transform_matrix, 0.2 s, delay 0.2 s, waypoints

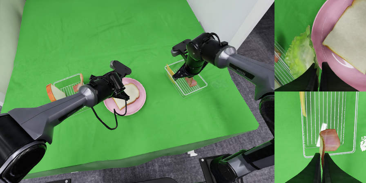R 357 -280 156, 21 -19 -96, 26 -93 25, 4. L 364 62 122, 47 14 -87, -50 -77 -39, 4. Camera 11 1 692, 49 -8 -87, -17 -99 0
right matrix: 0.941 0.264 0.210 0.357 0.305 -0.932 -0.195 -0.280 0.144 0.247 -0.958 0.156; gripper: 0.004
left matrix: 0.726 -0.497 0.475 0.364 -0.619 -0.773 0.138 0.062 0.298 -0.395 -0.869 0.122; gripper: 0.004

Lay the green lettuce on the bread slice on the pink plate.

right matrix: 0.939 0.267 0.217 0.357 0.310 -0.931 -0.194 -0.280 0.150 0.249 -0.957 0.155; gripper: 0.000
left matrix: 0.574 -0.616 0.540 0.356 -0.774 -0.624 0.109 0.029 0.269 -0.480 -0.835 0.114; gripper: 0.000
